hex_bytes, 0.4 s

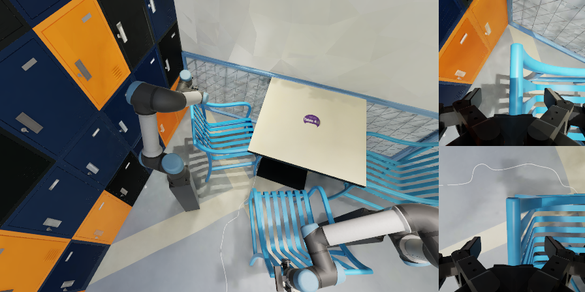R 316 1166 -68, 0 100 0, -2 0 100, 85. L -233 1162 1126, -6 93 36, 99 1 15, 85. Camera 1270, 0 87 49, 100 0 0

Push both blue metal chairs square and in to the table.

7D180690C8017F67EB3F485E82B8E87F37FF8270F1
